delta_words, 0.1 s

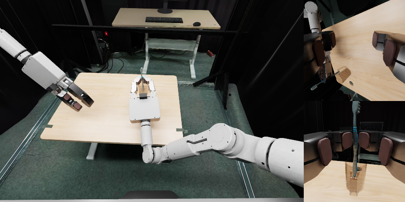R -56 548 681, -9 -18 98, 100 0 9, 16. L -335 556 464, 58 80 -18, -76 61 24, 102. Base. Camera 732, 0 74 67, 100 -1 0

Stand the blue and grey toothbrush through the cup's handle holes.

R down 5 tipaway 0 close 1 L left 3 down 4 away 1 tipaway 0 close 1 B500500500
